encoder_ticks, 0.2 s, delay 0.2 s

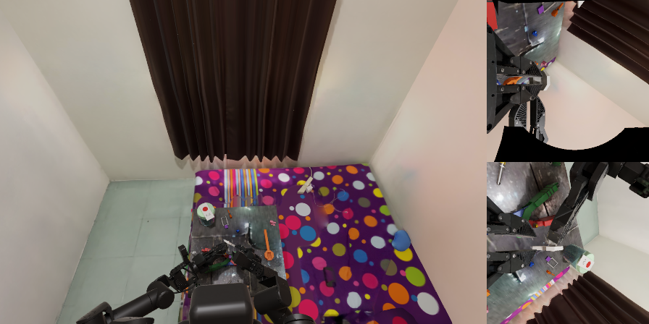R joints 6 -23 31 -144 39 60 46, 406 -44 171, 61 49 -62, 78 -51 37, 23. L joints -15 51 -61 -107 75 -16 -12, 423 17 164, 61 -79 -2, -61 -49 62, 14. Camera -40 -46 1335, 65 -2 -76, 0 -100 2
2114,1789,2398,411,2490,2734,2571,23,1873,2628,1354,831,2900,1871,1914,14

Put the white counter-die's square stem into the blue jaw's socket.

2106,1789,2394,423,2478,2726,2576,22,1873,2628,1354,831,2900,1871,1914,0
